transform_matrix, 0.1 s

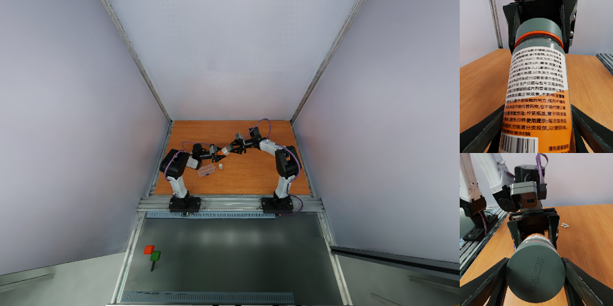R 333 -4 187, -15 96 -21, 98 13 -11, 50. L 321 56 138, 21 -97 -10, -98 -21 2, 53. Camera -162 6 967, 50 0 -86, 0 -100 0
right matrix: 0.082 0.985 -0.155 0.333 0.228 0.133 0.965 -0.004 0.970 -0.114 -0.213 0.187; gripper: 0.050
left matrix: 0.037 -0.977 0.209 0.321 -0.091 -0.212 -0.973 0.056 0.995 0.017 -0.097 0.138; gripper: 0.053

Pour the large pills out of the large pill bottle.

right matrix: 0.083 0.984 -0.159 0.332 0.231 0.136 0.963 0.001 0.969 -0.117 -0.216 0.183; gripper: 0.008
left matrix: 0.035 -0.978 0.207 0.321 -0.091 -0.210 -0.974 0.056 0.995 0.015 -0.097 0.139; gripper: 0.012
